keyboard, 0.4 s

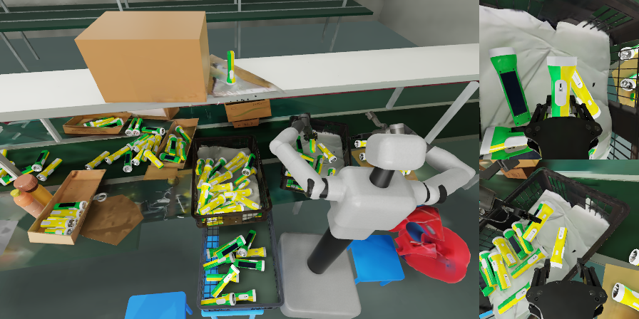R 707 976 1072, -51 67 55, 83 21 51, 50. L 505 1088 1167, 46 84 31, 89 -41 -21, 33. Camera 1195, 1 74 67, 100 -1 0

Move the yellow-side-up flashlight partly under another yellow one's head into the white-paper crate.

L> d6 f29 w1 k3 q3 l1 x33
